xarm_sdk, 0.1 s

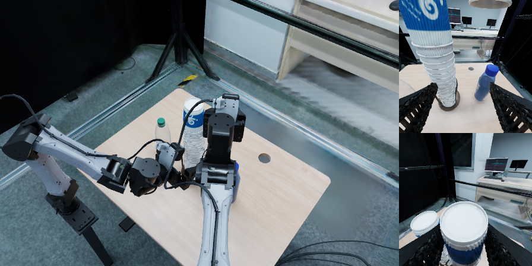R 412 -32 407, 86 50 -15, 50 -86 1, 60. L 309 22 235, 97 -14 -22, -13 -99 6, 93. Camera -97 -363 1026, 49 41 -77, 65 -76 1
right.set_servo_cartesian([412.3, -32.1, 407.1, 175.1, -81.3, 35.0])
right.set_gripper_position(541)
left.set_servo_cartesian([308.9, 21.6, 235.3, 164.3, -76.9, 8.0])
left.set_gripper_position(839)

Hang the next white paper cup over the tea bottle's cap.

right.set_servo_cartesian([402.3, -53.3, 388.7, 175.9, -83.9, 34.8])
right.set_gripper_position(518)
left.set_servo_cartesian([305.7, 48.1, 249.2, 190.7, -71.8, -20.5])
left.set_gripper_position(798)
